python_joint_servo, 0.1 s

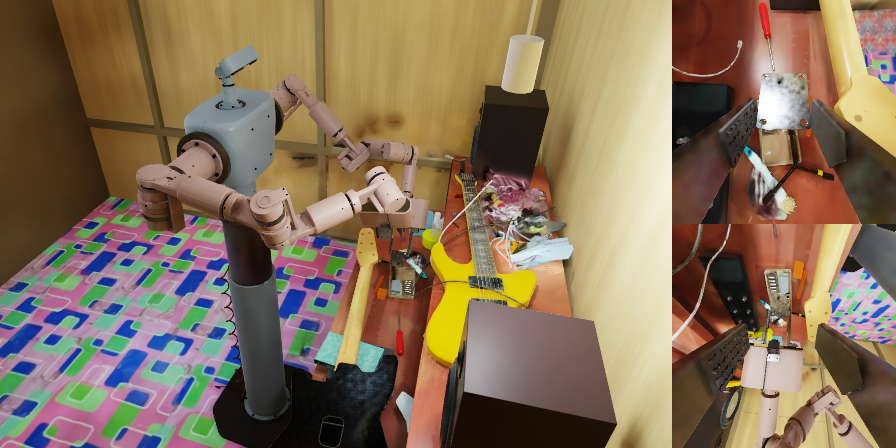R joints -4 81 21 -54 96 81 125, 522 -47 307, 2 52 -85, -99 -13 -11, 62. L joints -137 -93 137 -75 -49 84 34, 535 67 157, 5 -50 -87, -100 -8 -2, 50. Camera 781 -1244 1170, -28 78 -56, 94 34 0
right.servo_j([-0.067, 1.421, 0.361, -0.947, 1.682, 1.414, 2.178])
right.gripper.move(0.062)
left.servo_j([-2.391, -1.621, 2.393, -1.309, -0.860, 1.467, 0.593])
left.gripper.move(0.050)

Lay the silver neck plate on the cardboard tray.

left.servo_j([-2.207, -1.487, 2.285, -1.313, -0.925, 1.266, 0.789])
left.gripper.move(0.035)
